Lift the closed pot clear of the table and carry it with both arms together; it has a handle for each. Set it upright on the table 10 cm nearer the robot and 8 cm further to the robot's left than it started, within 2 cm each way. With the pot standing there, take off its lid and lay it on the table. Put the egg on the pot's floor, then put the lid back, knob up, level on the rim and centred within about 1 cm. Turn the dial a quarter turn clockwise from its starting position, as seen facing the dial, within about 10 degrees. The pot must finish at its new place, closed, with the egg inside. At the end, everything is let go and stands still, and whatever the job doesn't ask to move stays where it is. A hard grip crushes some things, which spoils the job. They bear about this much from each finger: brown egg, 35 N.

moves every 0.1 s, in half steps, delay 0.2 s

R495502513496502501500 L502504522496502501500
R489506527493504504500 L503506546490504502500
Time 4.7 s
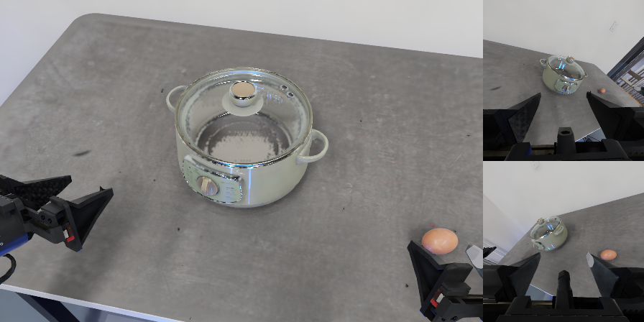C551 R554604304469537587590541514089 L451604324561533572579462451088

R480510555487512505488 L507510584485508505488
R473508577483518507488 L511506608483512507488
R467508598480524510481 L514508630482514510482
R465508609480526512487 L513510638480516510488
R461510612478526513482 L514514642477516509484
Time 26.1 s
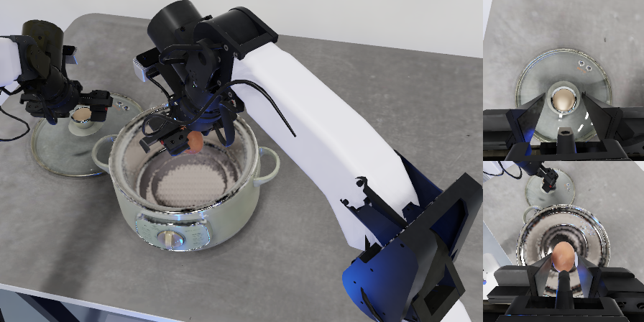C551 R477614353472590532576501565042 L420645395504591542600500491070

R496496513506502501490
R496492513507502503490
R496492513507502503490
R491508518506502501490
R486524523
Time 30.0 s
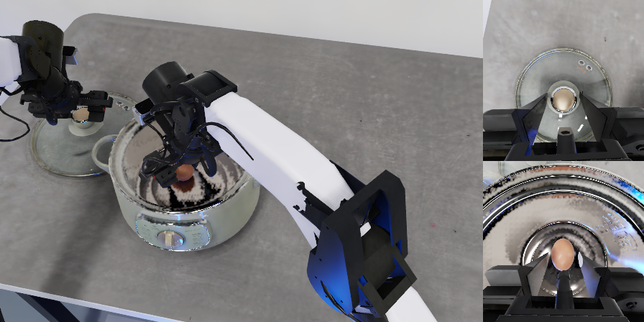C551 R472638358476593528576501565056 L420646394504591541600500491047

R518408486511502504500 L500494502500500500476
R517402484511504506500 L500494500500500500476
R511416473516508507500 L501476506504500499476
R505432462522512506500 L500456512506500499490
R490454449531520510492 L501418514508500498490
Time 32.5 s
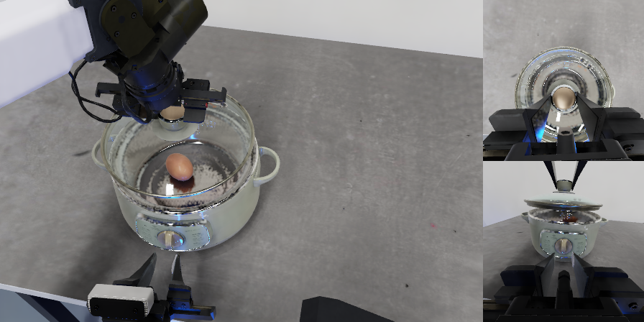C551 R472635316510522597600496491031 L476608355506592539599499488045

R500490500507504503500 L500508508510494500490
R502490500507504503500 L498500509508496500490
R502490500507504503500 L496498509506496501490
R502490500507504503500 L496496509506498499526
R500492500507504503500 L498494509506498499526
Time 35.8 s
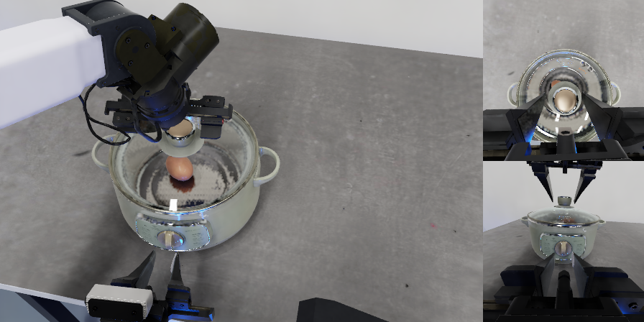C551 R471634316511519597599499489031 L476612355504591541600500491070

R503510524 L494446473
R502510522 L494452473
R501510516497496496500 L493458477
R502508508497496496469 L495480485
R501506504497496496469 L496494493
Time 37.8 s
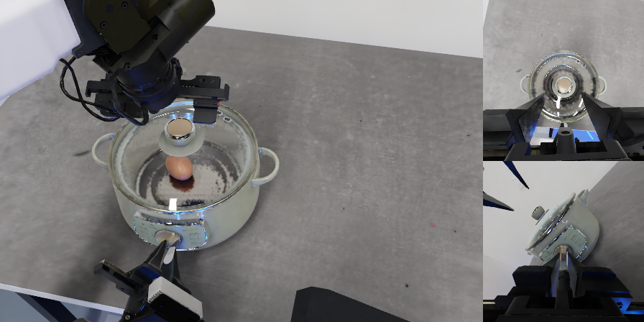C551 R471634320511519598549585479012 L475599349504591541600499491070

R501502504506514578490
R501502504503510556490
R503502504502506538490
R503500504502504518517
R501500506499502506517
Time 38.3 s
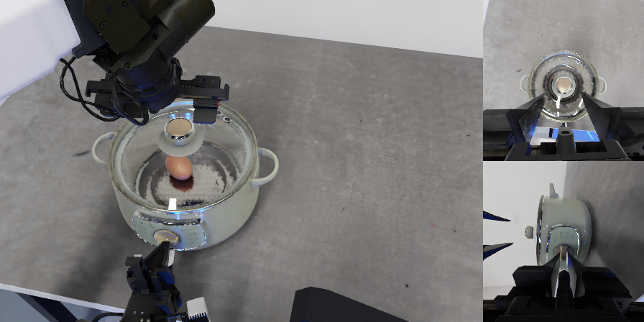C551 R471635320510519598505598480012 L475599349504591541600499491070

R503500505498500500514
R503502504
hold
hold
hold
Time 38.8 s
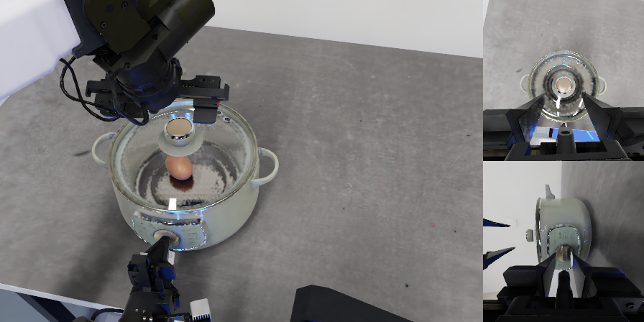C551 R471634320510519598500598481027 L475599349504591541600499491070

R500500492500498498511
R500498482500498498511
R501490473500500498529
R500484467500500498523
R501478473500502498523
R502476479500502500512
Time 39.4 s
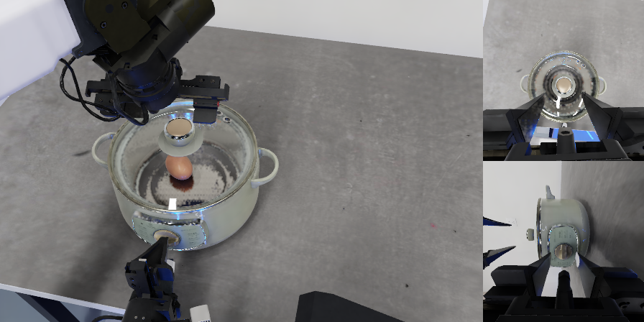C551 R471633316509520598501598480058 L475599349504591541600499491070

R504484489502502500506
R503492495
R502496500
hold
hold
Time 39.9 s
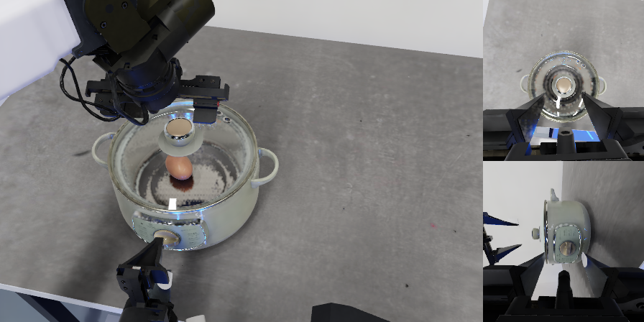C551 R471631314510520598501598480069 L475599349504591541600499491070

hold
hold
hold
hold
hold
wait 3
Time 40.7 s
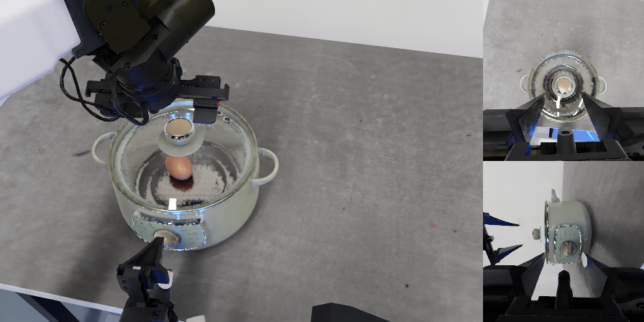C551 R471630314510519598501598480069 L475599349504591541600499491070

hold
hold
hold
hold
hold
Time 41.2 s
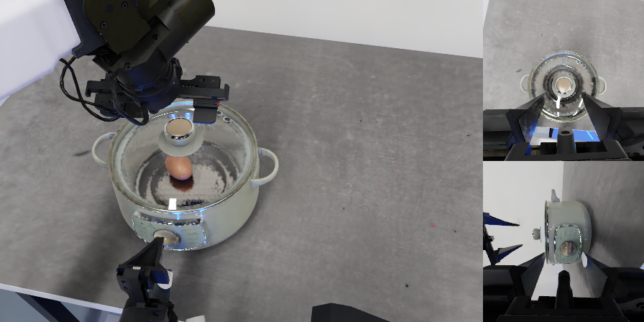C551 R471630314510519598501598480069 L475599349504591541600499491070

hold
hold
hold
hold
hold
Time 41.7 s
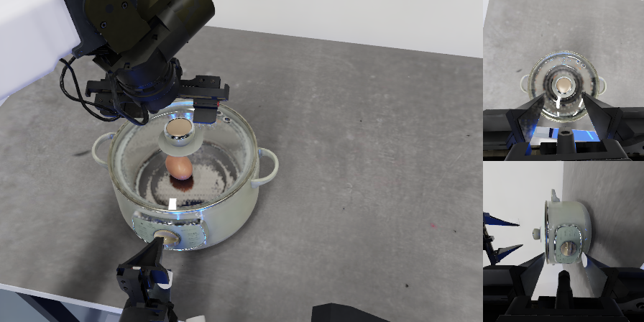C551 R471630314510519598501598480069 L475599349504591541600499491070

done
